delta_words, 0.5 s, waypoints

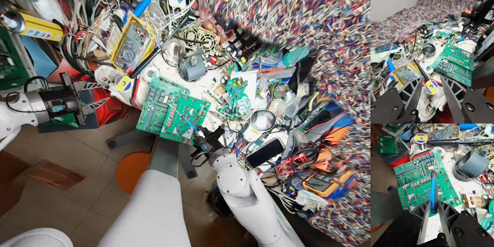R 54 638 -225, -38 87 33, 67 1 74, 13. L -230 555 -81, 68 72 13, 14 4 -99, 35. Camera 770, 2 95 -31, 100 -2 0

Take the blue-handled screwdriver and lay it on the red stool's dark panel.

R left 111 up 14 away 62 tipaway 2 ccw 17 tipleft 1 close 13 L right 90 down 37 near 49 tipnear 1 cw 28 tipleft 8 close 1
